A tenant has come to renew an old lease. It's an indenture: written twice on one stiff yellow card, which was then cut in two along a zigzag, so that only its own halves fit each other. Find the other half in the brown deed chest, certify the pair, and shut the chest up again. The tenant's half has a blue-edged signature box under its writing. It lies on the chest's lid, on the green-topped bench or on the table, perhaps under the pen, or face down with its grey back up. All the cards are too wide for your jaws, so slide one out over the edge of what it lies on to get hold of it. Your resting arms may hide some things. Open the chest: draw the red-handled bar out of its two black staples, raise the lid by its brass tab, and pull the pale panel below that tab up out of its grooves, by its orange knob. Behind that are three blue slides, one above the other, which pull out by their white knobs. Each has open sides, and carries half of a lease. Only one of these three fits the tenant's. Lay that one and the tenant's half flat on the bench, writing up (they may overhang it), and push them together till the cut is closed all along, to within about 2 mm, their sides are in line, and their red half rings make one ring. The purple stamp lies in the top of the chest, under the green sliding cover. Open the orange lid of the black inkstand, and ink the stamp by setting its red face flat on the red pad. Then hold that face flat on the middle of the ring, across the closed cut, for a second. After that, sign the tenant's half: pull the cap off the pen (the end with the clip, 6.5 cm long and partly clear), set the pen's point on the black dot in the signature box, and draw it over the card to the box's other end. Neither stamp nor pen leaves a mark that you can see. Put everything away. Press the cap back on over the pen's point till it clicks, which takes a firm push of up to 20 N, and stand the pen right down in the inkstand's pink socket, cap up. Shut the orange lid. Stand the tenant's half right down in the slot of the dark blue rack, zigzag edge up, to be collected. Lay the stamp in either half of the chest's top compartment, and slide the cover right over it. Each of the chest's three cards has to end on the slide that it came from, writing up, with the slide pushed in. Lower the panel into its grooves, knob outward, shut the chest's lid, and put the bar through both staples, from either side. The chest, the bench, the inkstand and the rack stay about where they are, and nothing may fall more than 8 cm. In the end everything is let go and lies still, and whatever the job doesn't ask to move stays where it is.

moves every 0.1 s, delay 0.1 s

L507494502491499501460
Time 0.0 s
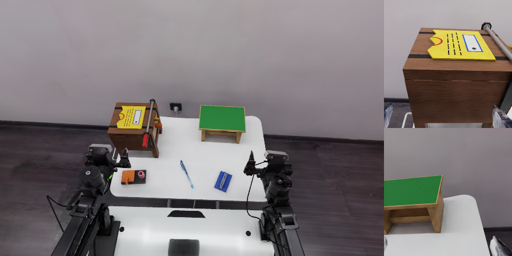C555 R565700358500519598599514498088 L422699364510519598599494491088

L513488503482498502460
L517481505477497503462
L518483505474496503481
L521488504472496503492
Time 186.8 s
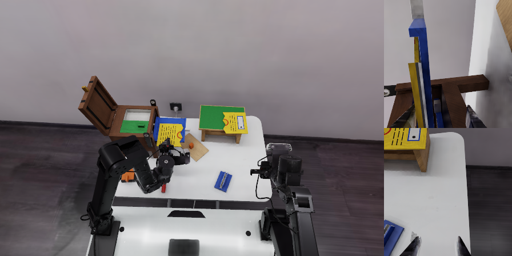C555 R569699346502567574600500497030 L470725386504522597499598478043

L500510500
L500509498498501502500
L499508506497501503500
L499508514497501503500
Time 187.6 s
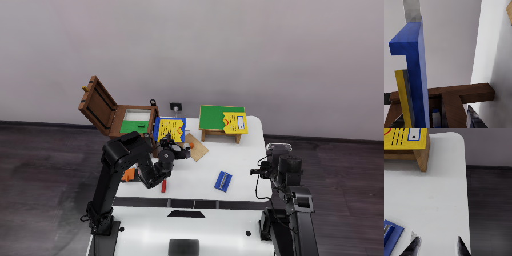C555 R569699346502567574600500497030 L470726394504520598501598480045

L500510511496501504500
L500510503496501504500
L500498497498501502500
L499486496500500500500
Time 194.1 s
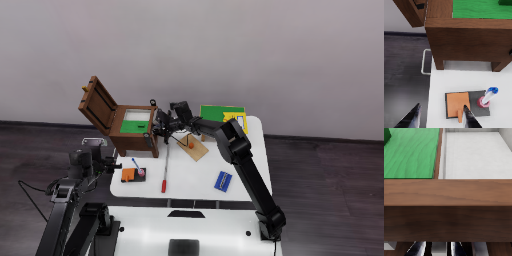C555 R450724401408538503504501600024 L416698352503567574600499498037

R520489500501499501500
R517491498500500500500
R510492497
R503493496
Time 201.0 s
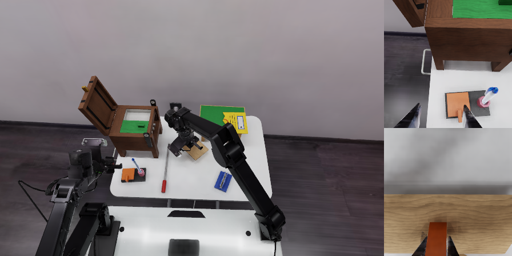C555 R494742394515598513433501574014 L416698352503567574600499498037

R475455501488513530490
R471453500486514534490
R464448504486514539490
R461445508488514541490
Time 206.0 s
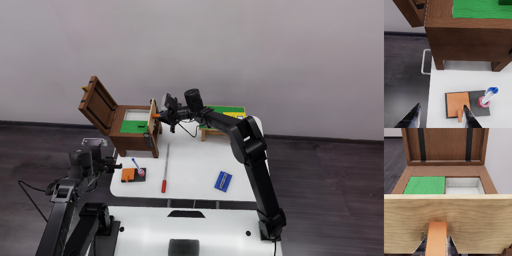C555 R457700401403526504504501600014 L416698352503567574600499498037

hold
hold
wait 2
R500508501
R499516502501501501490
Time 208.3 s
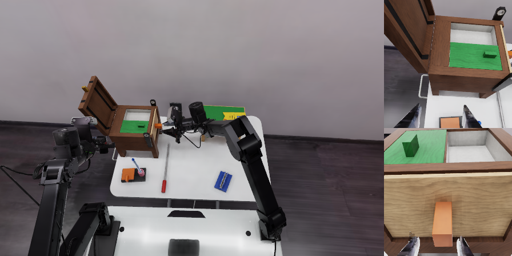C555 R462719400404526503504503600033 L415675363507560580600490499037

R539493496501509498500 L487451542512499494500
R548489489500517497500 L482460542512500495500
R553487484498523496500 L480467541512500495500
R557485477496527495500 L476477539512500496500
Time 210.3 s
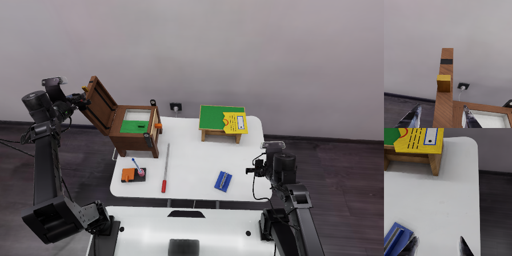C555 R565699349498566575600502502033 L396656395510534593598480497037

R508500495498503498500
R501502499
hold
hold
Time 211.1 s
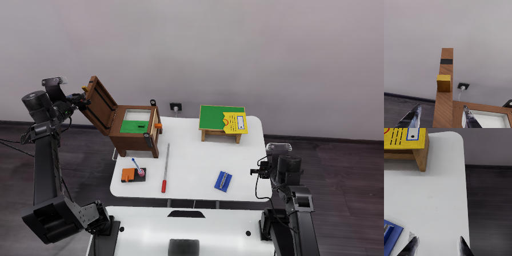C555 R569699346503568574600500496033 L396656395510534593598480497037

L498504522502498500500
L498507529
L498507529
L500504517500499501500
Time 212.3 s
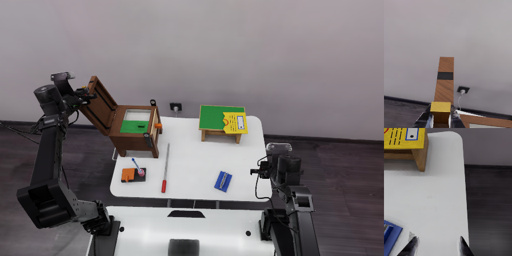C555 R569699346503568574600499496033 L397660405510534593598479498015

hold
L514499499499499509500
L528498498498499518500
L539496499500499525500
L541496500502499527507
L542499501503499528500
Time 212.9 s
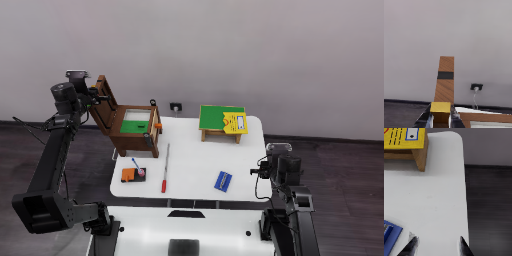C555 R569699346503568574600499496033 L409658405501536593600503498015

L542502501503499528500
L543507501503499528500
L544511501502499529500
L544517501502499530500
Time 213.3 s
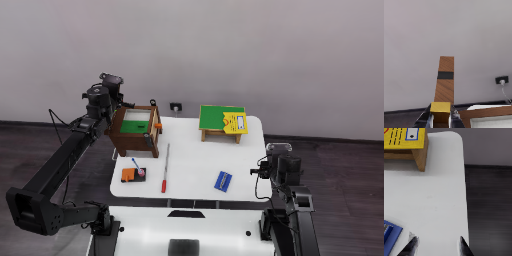C555 R569699346503568574600499496033 L426661404489532594593538498015

L543522501502499530500
L539527501503499530500
L537530501502499530500
L532532501502500529500
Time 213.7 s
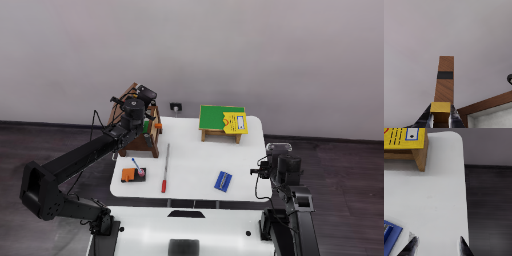C555 R569699346503568574600499496033 L442671403478524594570571498015

L528533501502500527500
L522532501502500524500
L518531501502500522500
L513529501502500520500
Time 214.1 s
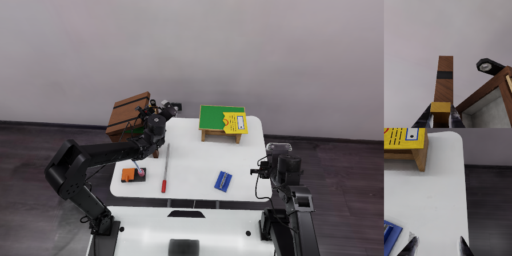C555 R569699346503568574600499496033 L452685403471514595541591499015

L511528501502500519500
L508525501502500517500
L506523501501500515500
L505522501501502514500
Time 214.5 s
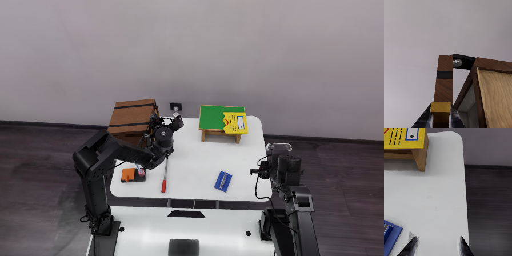C555 R569699346503568574600499496033 L457697402468506594517599500015

L506523502500503514500
L505514502500503509500
L503505502500503504500
L503500502
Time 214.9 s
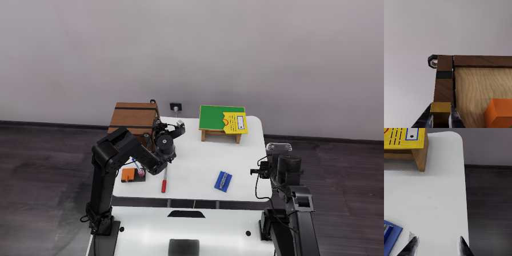C555 R569699346503568574600499496033 L458704402467502594502600499015

L503500502
L503500502501503499500
L503500501501503499500
L503500501
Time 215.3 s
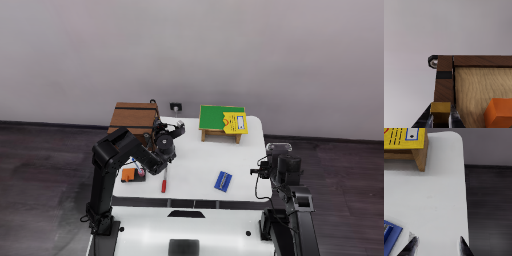C555 R569699346503568574600499496033 L458704402467501595502600499015

L503500502
L503500501
L502500501
L502500501501502500520
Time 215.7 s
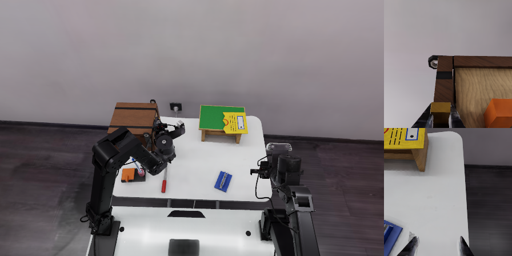C555 R569699346503568574600499496033 L458704402468501595502600500015

L502500501500502500520
L498501499500498500512
L496502497499496501500
L496501497499497501500
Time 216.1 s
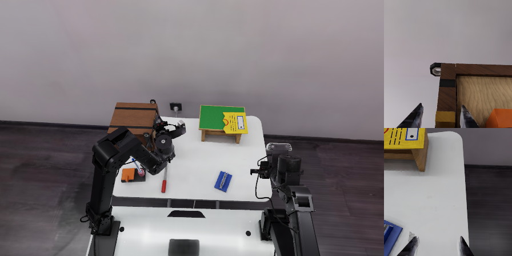C555 R569699346503568574600499496033 L459703404472500596503600501034

L497502498
L500501488500498500500
L503499478500497499500
L506502470498497497500
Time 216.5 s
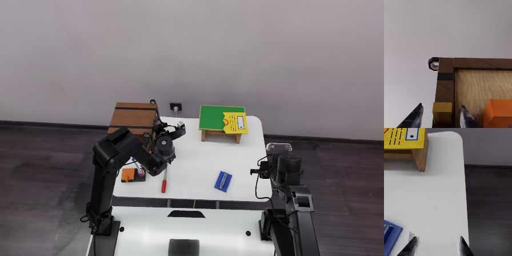C555 R569699346503568574600499496033 L459704401469501595502600500034

L506506469496496495500
L503510475495495492500
L500511481496495491500
L498510486496495491500
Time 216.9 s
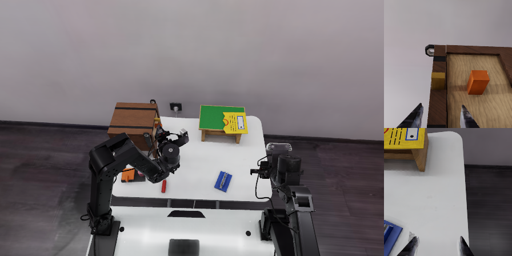C555 R569699346503568574600499496033 L461706391466507594509600495034

L499509488497496492500
L499508490497496492500
L499507491497496492500
L499507491497496492500
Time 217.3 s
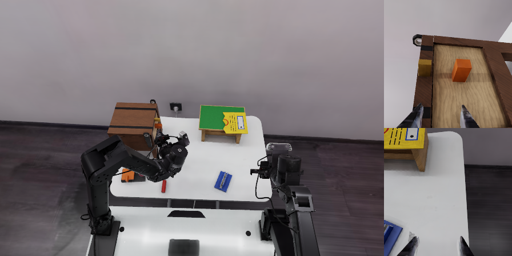C555 R569699346503568574600499496033 L462709387464516592519598491034

L499508490497497492500
L499509489496497492500
L500509490495497491500
L499510488495496491500
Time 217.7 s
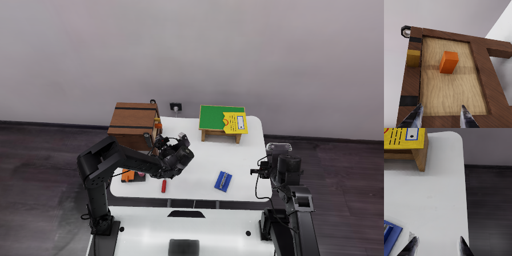C555 R569699346503568574600499496033 L462712383462524590529595487034

L498510486495495490500
L498511483494493488500
L497514480493492486500
L496521471490489480500
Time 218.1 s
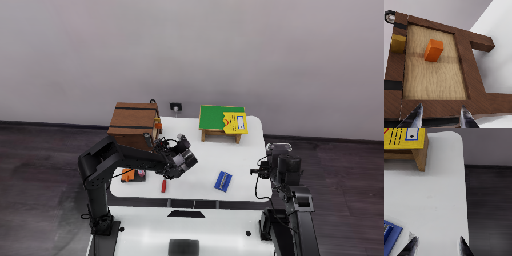C555 R569699346503568574600499496033 L463715378461536585543588482034

L497526463487486474500
L498530457485484469500
L499531455484482467500
L503531456485482464500
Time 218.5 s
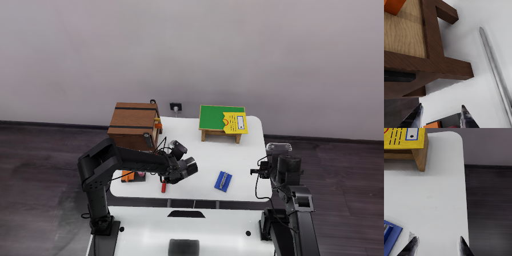C555 R569699346503568574600499496033 L463725365465562570573565478034

L507532457485483462500
L509530459485484464500
L509528461485485466500
L504522467488487474500
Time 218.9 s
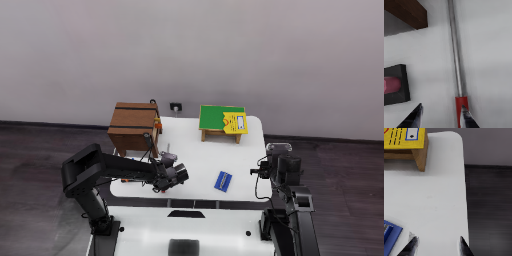C555 R569699346503568574600499496033 L464736349487586550597523487034

L500518474491489481500
L499509486495494490500
L500503495498497496500
hold
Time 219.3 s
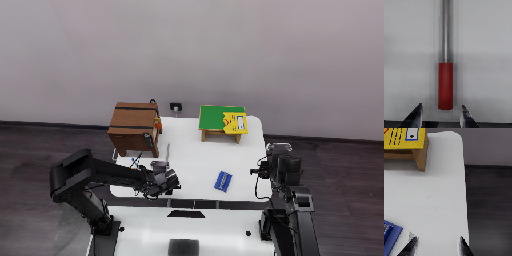C555 R569699346503568574600499496033 L464742341501592539600500497034

hold
L498500500
L498500500
L498501499
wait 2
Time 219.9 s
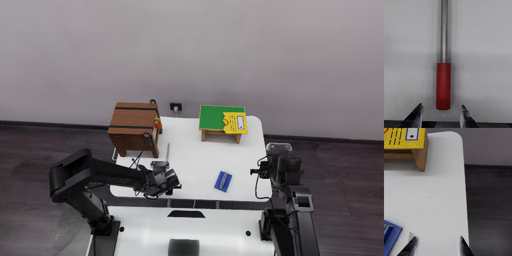C555 R569699346503568574600499496033 L465742341501592539600499497034

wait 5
L502507504500500499500
L505514508501501498500
L506516509
L506515509
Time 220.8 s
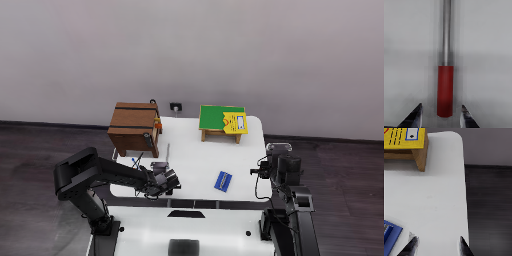C555 R569699346503568574600499496033 L464745342501592540600500498034

L505518510
L505522510
L503514506499501499500
L501505502499500499500
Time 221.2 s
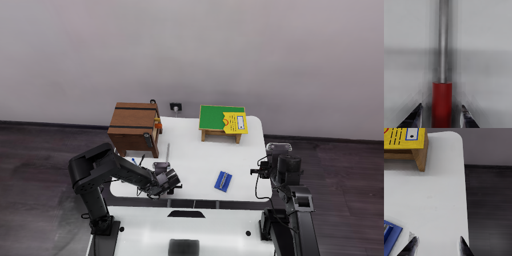C555 R569699346503568574600499496033 L464752345501592540600500498034

hold
hold
L501500500500501500466
L501500500500501500466
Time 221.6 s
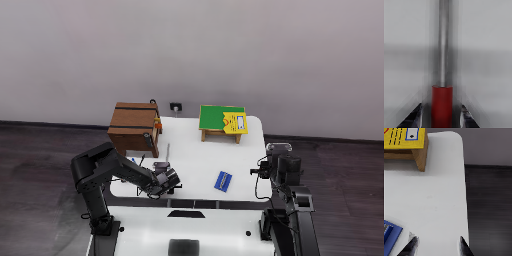C555 R569699346503568574600499496033 L464753345501592540600500498027

L501500500500500500480
L501500500500500500485
L501500500500500500485
L501500500500500500485
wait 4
L498491499
L496481498499500501490
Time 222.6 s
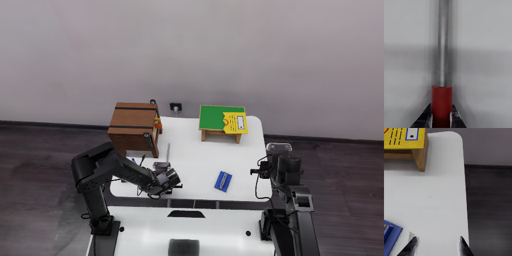C555 R569699346503568574600499496033 L465753345501592540600500498017

L497469497
L498462496
L499455487501501500490
L499451479503501499490
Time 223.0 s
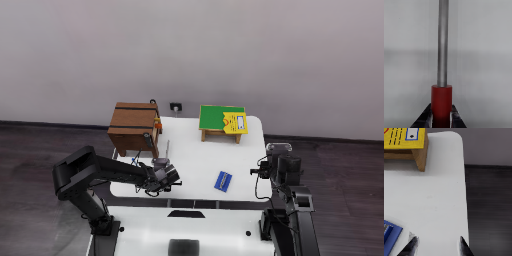C555 R569699346503568574600499496033 L465741344502592539600499497017

L493447471503501498490
L487446468503501497490
L478448468503501496490
L471450469503501496490
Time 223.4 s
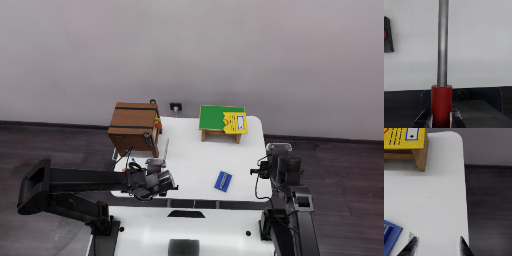C555 R569699346503568574600499496033 L464721332509591541599494492017

L463454474503501496490
L458458477503501495490
L458469485502501496490
L461477492502500497490
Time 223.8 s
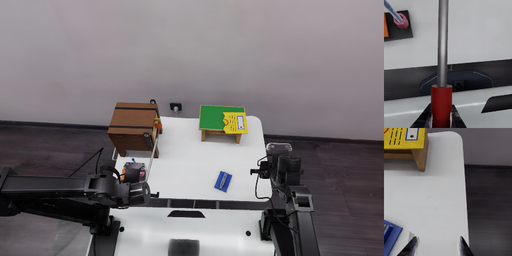C555 R569699346503568574600499496033 L452704321519589542598485487017

L471491497501501499490
L479500499500501499490
L492509504
L500514507500500498490
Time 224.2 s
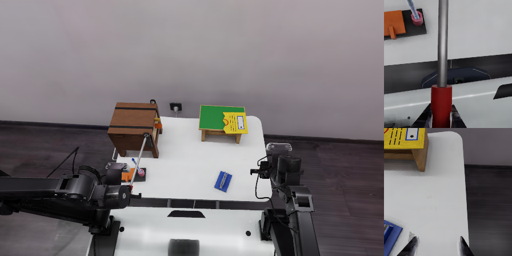C555 R569699346503568574600499496033 L442700320523588541597482486017

L505509505
L505502502
L503499501
hold
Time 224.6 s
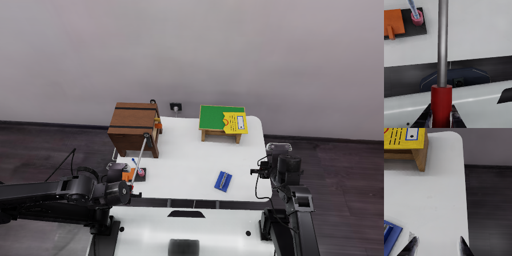C555 R569699346503568574600499496033 L442703321524588541597480486017

hold
hold
hold
hold
hold
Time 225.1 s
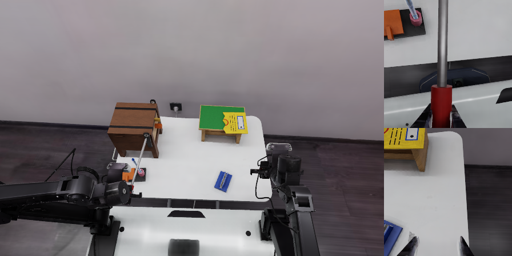C555 R569699346503568574600499496033 L442703321524588541597480486017

hold
hold
L500500500501499500490
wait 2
L498500501
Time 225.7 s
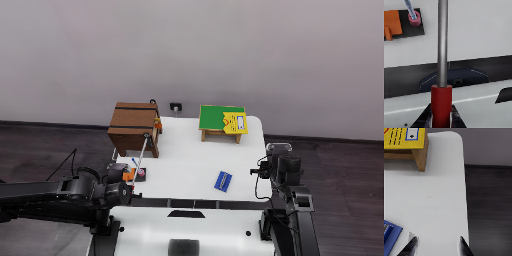C555 R569699346503568574600499496033 L443703321525588542597479486017

hold
hold
hold
hold
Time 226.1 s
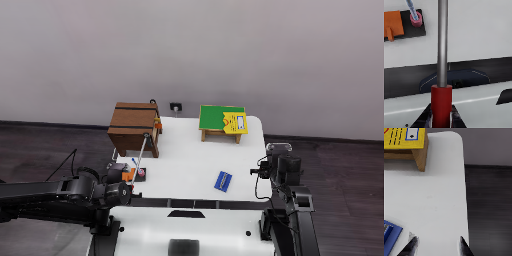C555 R569699346503568574600499496033 L442703321524587542597480486017

hold
hold
L500500500499501501490
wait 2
L502500498
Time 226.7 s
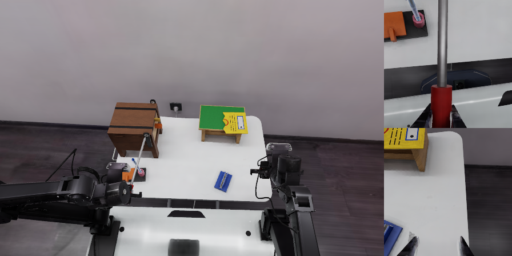C555 R569699346503568574600499496033 L442704321523588542597481487017

L502499499
hold
hold
hold
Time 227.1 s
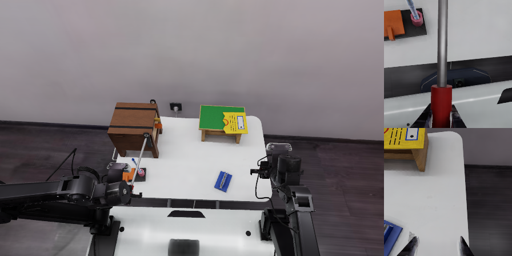C555 R569699346503568574600499496033 L442703321524588541597481486017

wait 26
L502499502500499502490
L504498503500497505490
L505498504500497506490
L504497505500496506490
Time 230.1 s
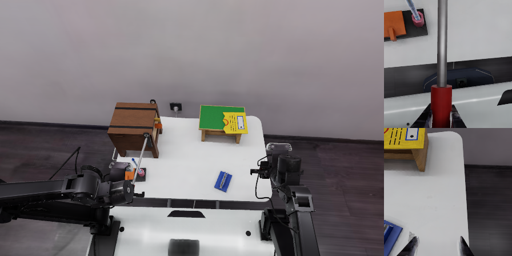C555 R569699346503568574600499496033 L443703321519589541598485487017

L502498504501497504490
L502498504501497504490
L502498506501496504490
L503498507501496505490
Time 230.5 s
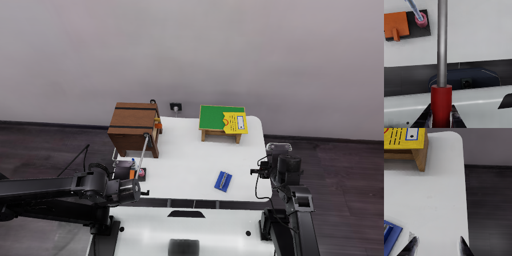C555 R569699346503568574600499496033 L445702322513590541599490490017

L504498507501496505490
L502498505501497503490
L500500500500500500490
L500500500500500500490
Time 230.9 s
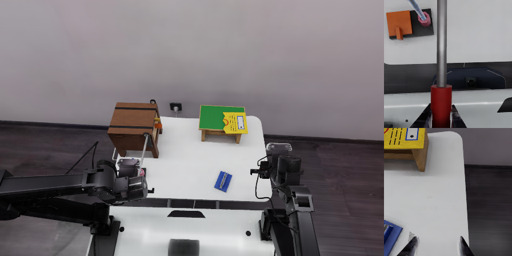C555 R569699346503568574600499496033 L447702323508592540600495493017

hold
hold
hold
L497501500501501497490
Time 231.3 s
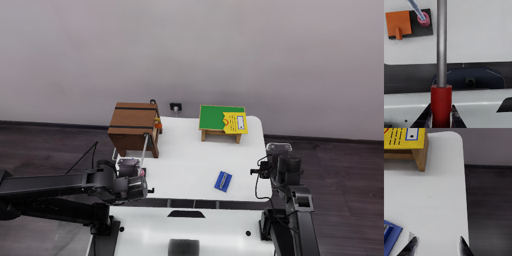C555 R569699346503568574600499496033 L447702323508592540600494493017

L495501499503503494490
L491502498503504493490
L489503498503504495490
L489504498503503495490
